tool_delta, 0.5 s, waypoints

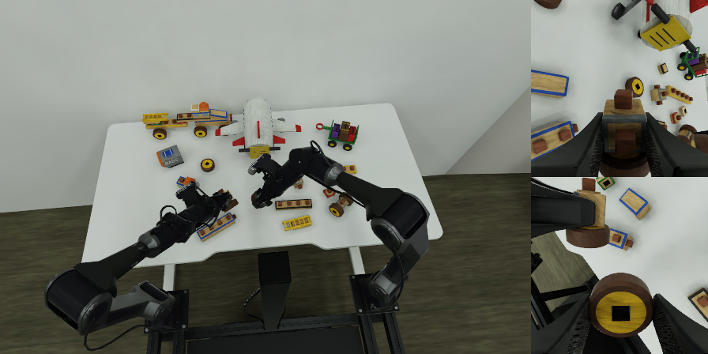R -19 828 402, -50 87 -7, 52 36 77, 51. L -133 850 413, 41 63 66, 73 -66 17, 31. Camera 1007, -1 87 50, 100 1 0

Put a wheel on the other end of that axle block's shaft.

R500500500500500500459 L481507503496499516469
